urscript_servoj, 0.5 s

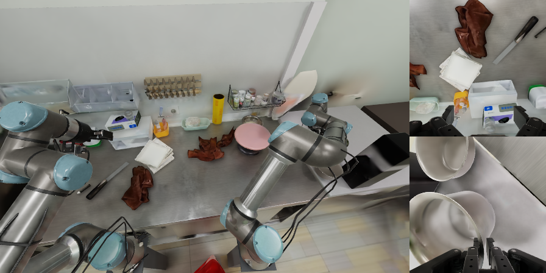R joints 45 -47 64 -123 -113 -9, 608 -868 137, -10 -45 -89, 61 68 -41, 14. L joints 73 -127 112 -104 -81 -16, 371 374 410, 51 0 -86, -3 100 -1, 88. Camera -84 -54 925, 66 -3 -75, -3 -100 0
servoj([0.7916, -0.8169, 1.1119, -2.1384, -1.9756, -0.1529]) # right
rq_move(213) # right
servoj([1.2772, -2.2238, 1.9565, -1.8157, -1.4209, -0.2828]) # left
rq_move(0) # left

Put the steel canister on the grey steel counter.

servoj([0.9948, -0.8511, 1.1479, -1.9536, -2.0248, 0.2549]) # right
rq_move(254) # right
